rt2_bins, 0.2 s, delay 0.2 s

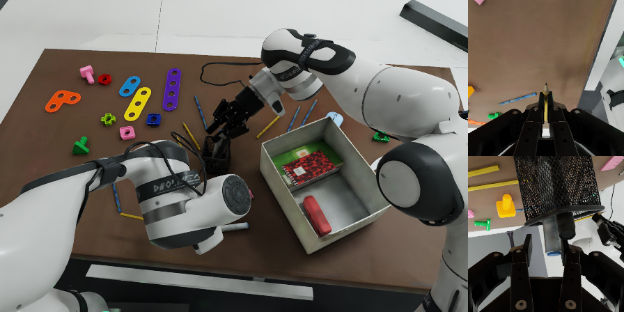R 482 79 127, -54 71 -45, -84 -51 19, 37. L 230 187 91, 9 59 -80, -99 11 -2, 6. Camera -8 -38 847, 51 6 -86, 9 -100 -2

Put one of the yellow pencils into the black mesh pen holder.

0 138 113 143 128 128 128 147 141 122 140 114 128 133 254
